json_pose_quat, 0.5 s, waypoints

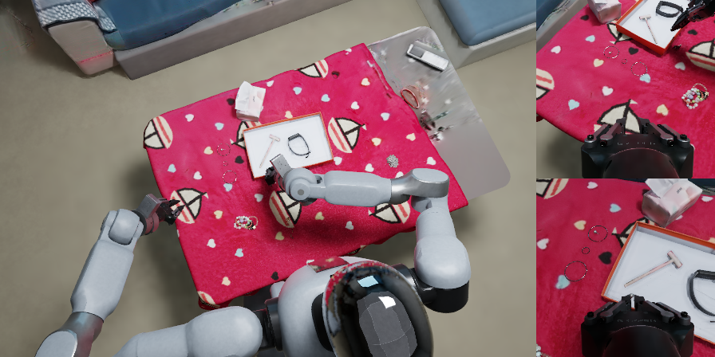R 449 39 65, 45 20 -87, 37 -93 -2, 6. L 390 348 143, 29 -41 -87, -82 -58 0, 21. Camera 100 126 1479, 22 -5 -97, -25 -97 0
{"right": {"position": [0.449, 0.039, 0.065], "rotation": [0.056, -0.951, -0.178, -0.248], "gripper": 0.006}, "left": {"position": [0.390, 0.348, 0.143], "rotation": [0.119, 0.859, -0.444, 0.228], "gripper": 0.021}}

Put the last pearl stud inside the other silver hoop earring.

{"right": {"position": [0.471, 0.165, 0.043], "rotation": [0.081, -0.919, -0.281, -0.263], "gripper": 0.000}, "left": {"position": [0.390, 0.349, 0.143], "rotation": [0.119, 0.858, -0.444, 0.229], "gripper": 0.022}}
